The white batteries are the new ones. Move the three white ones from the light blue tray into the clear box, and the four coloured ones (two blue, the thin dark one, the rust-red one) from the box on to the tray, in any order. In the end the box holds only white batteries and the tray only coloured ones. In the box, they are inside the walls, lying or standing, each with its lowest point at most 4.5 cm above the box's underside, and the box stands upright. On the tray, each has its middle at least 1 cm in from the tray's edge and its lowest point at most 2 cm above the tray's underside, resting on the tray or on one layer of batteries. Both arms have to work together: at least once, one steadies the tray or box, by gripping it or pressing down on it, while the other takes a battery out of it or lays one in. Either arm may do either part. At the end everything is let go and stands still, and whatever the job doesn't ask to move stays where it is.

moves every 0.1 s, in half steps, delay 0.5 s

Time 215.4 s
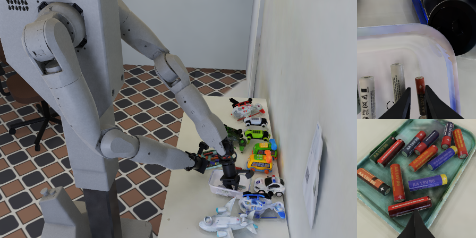C534 R534821619545565561581499441000e434722540 L565822569523591465460476411016e486703640 E500547

R488514490 L500500500500500500500
R488512490 L500500500500500500500
R488512490 L505498505
R488514490 L505498503
R488512490
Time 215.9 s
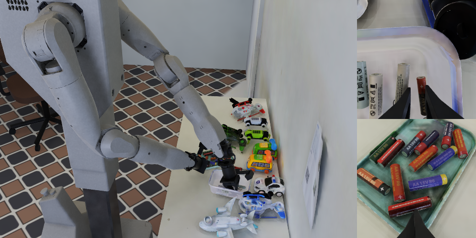C534 R534821619545565561581499441000e434722540 L565822570529593479464490407016e486704639 E500547

R488512490
R488514490
R488514490 L502498502
R488514490 L503502504
R488514490 L501504504
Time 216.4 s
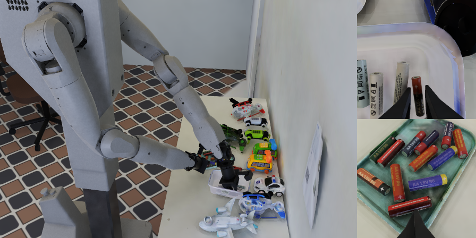C534 R534821619545565561581499441000e434722540 L565822570529594480464491407016e485704638 E500547

R488514490 L498506502
R488512490 L496506501
R488512490 L496506501
R488514490 L498502498
R488514490 L500500500
R488512490
R488512490
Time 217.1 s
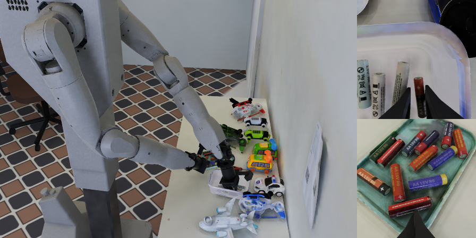C534 R534821619545566561581499441000e434722540 L565823571529594481465492407016e485704637 E500547

R488512490
R488514490 L500500500500500500484
R488514490 L500500500500500500484
R488512490 L500500498500500500492
R488512490 L498500498500500500492
R488514490 L498500498500500500492
R488514490
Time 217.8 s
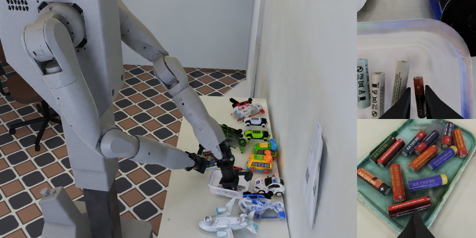C534 R534821619545566561581499441000e434722540 L565823571529594481465492407013e485704637 E500547

R488512490
R488514490
R488512490
R488514490
R488514490
R488514490
R488514490
R488514490 L500478500
R488512490 L498456500
R488512490 L503418504
R488512490 L513394516
R488514490 L515376532
R488514490 L517366542502498498492
R488512490 L509398582e486480614
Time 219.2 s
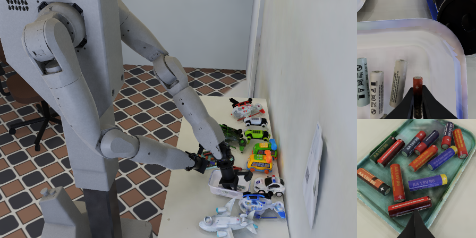C534 R534821619545566561581499441000e434722540 L564821569529594481464492407010e485704640 E500547

R488512490 L504438621504498497492e471484618
R488514490 L491486654508496499492
R488514490 L472516665511498502492
R488514490 L481508655506498501492
R488512490 L491494645
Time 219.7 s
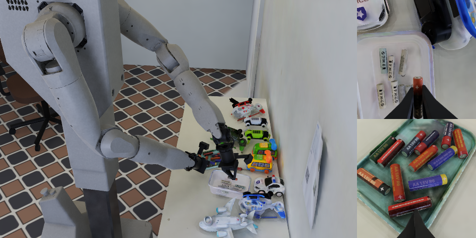C534 R534821619545566561581499441000e434722540 L563796572529594480465491407010e487699661 E500547

R488514490 L496492647504498497492
R488514490 L496490649506496497492e458466588
R488514490 L494494649506496497492e455466582
R488514490 L483504645
R488514490 L485540628506498501492
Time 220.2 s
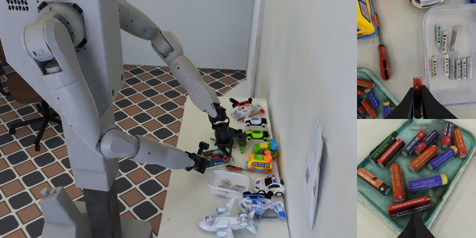C534 R534821619545566561581499441000e434722540 L559793604529594484466494406010e480694687 E500547

R488512490 L493568608506496499492
R488512490 L499590557
R488512490 L494596515502498500492
R488512490 L500576488e497548446
R488512490 L503554481e497540454
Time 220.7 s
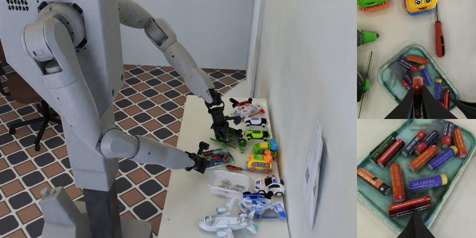C534 R534821619545566561581499441000e434722540 L558793636531594486468497405010e471687704 E500547

R488514490 L503526493
R488512490 L503508504
R488512490 L510494511
R488512490 L510492509
R488514490 L511490506
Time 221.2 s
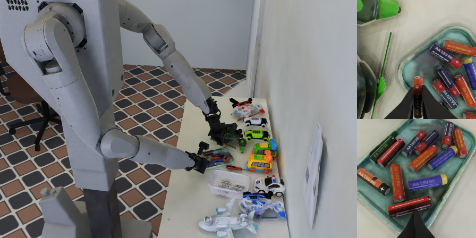C534 R534821619545566561581499441000e434722540 L556814647532594489469499405010e469693700 E500547

R488514490 L511490504
R488514490 L507492505
R488512490 L507494503
R488514490 L505494503
R488514490 L502496500
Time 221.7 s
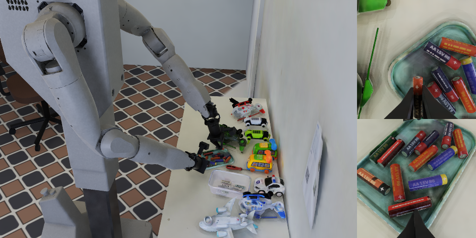C534 R534821619545566561581499441000e434722540 L555817646531594489469499405010e468696697 E500547

R488514490
R488514490
R488514490
R488514490 L509510494500502502492
R488514490 L519522493502504502492
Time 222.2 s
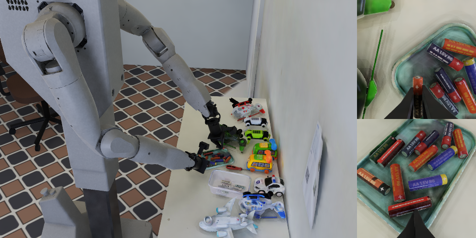C534 R534821619545566561581499441000e434722540 L556817647531594489470499405010e469695697 E500547

R488512490 L519524493
R488514490 L505522483
R488514490 L496522488
R488514490 L496522499
R488512490 L498512498500500500514
R488512490 L497506496500502500512
R488512490 L497502494500502500510
R488512490 L497502496
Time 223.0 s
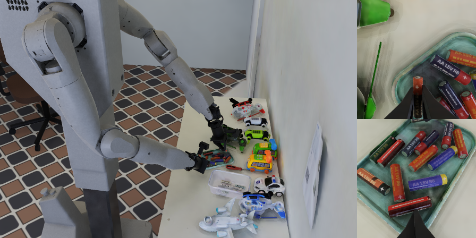C534 R534821619545566561581499441000e434722540 L559821646531595490468500405010e471697693 E500547

R488512490
R488514490
R488514490
R488512490
R488512490
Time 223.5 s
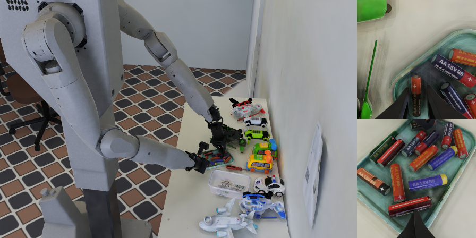C534 R534821619545566561581499441000e434722540 L559823646531595489468500405020e471698691 E500547

R488514490
R488514490
R488514490
R488514490
R488514490
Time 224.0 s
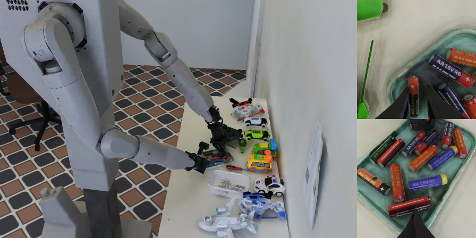C534 R534821619545566561581499441000e433722539 L559823646531595489467500405020e471698691 E500547

R488492490 L500482502
R488470490 L501466504
R492448491 L501444504
R500432500 L502430510
R498420486505498495530 L488412504
R488420463505498495530 L473402498499502496500
R476420439505500495523 L448406494497504494526
R480452440504502497505 L454450503498502498526e461478549
R473452432 L438462504498502500514e455482546
R483458458 L454480502
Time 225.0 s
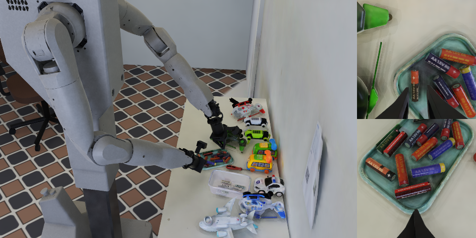C534 R529815614542570558581500441004e427724530 L558812645531594490467500406020e470694698 E500547

R479428459505498495500 L443462489498506498500
R473424433 L443450497499504496500
R473420435505498495500 L444446491497504494500
R477452431 L458464501
R487472472 L479482507
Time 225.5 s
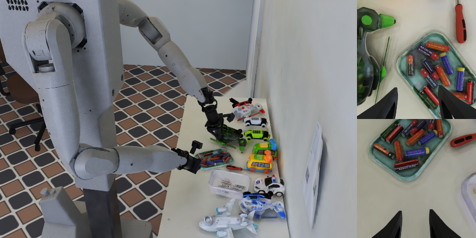C534 R523805599542570557581499441030e416724512 L551795643535593487466500406045e463687711 E500547

R499474504 L492490501
R506474525508498497500 L500494502
R508474523508498497500 L498496502
R509478517506498497500 L498496502
R510478514 L498496502
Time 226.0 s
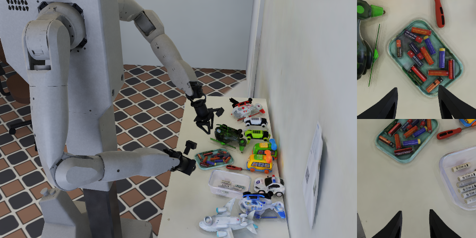C534 R516794582543570557581498441030e407721496 L539786641537592485463500407045e457681719 E500547

R510482513
R508486511
R503494504
hold
hold
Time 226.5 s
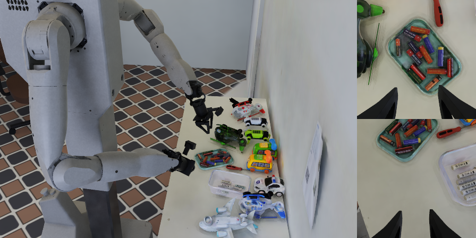C534 R516793583543570558581499441030e406721495 L539785641537592485463500407045e457681719 E500547

hold
hold
hold
hold
hold
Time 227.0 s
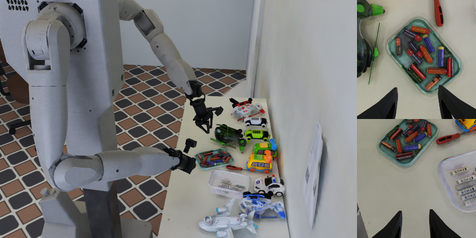C534 R517791584543568559581499442030e406721496 L539785641537592485463500407045e457680720 E500547

hold
hold
hold
hold
hold
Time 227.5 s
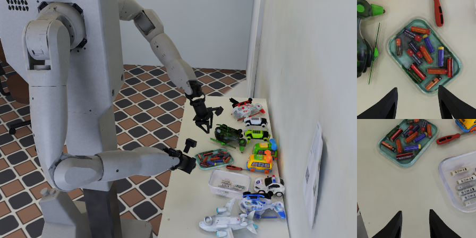C534 R517791584543568559581499442030e406721496 L539785641537592485463500407045e457680720 E500547

hold
hold
hold
hold
hold
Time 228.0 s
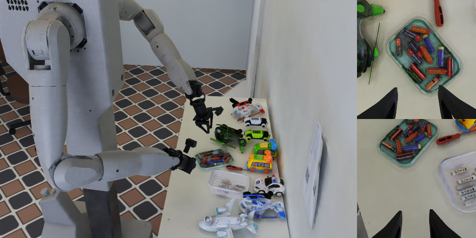C534 R517791584543568559581499442030e406721496 L539785641537592485463500407045e457680720 E500547

done
